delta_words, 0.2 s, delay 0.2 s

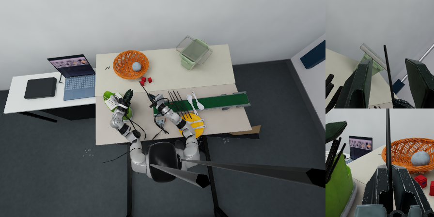R -99 785 339, -72 -1 70, 69 14 71, 5. L -205 733 342, 49 -27 83, 52 -67 -53, 35. Camera 987, -1 95 30, 100 1 0

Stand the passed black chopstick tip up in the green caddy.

R left 14 up 14 tipaway 4 ccw 2 tipleft 3 close 5 L right 13 up 7 away 9 tipaway 1 cw 5 tipright 4 open 1
